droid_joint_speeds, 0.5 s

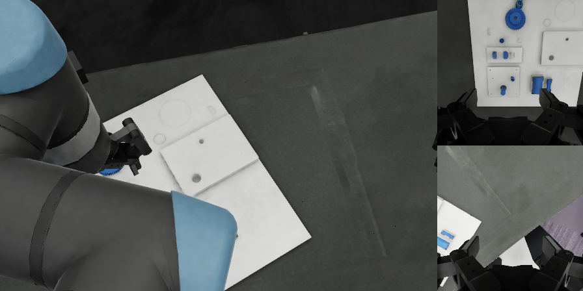R joints -204 -118 116 -89 -91 17, 325 -254 320, 1 -2 -100, -66 -75 0, 85. L joints -208 -95 110 -104 -90 -44, 451 165 247, 0 1 -100, 29 -96 -1, 85. Camera 239 64 777, 39 -10 -91, -24 -97 0

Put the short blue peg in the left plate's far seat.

[0.00, 0.00, 0.00, 0.00, 0.00, 0.00, 0.00, 0.01, 0.02, 0.01, -0.02, 0.00, 0.01, 0.00]
